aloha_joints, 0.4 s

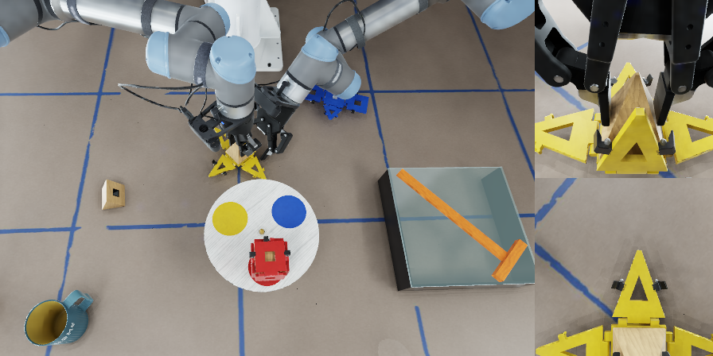R joints 27 -41 82 -91 107 121, 419 -5 64, 0 0 -100, -77 -64 0, 37. L joints -15 -120 -78 -157 -77 -28, 393 25 9, 45 -55 -71, -77 -63 0, 88. Camera 846 8 819, -41 7 -91, 5 100 5
[-0.267, -2.096, -1.364, -2.735, -1.351, -0.483, 1.00, 0.463, -0.710, 1.439, -1.596, 1.873, 2.110, 0.42]

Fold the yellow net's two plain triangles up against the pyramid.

[-0.280, -2.132, -1.333, -2.764, -1.347, -0.475, 1.00, 0.463, -0.710, 1.439, -1.596, 1.873, 2.110, 0.00]
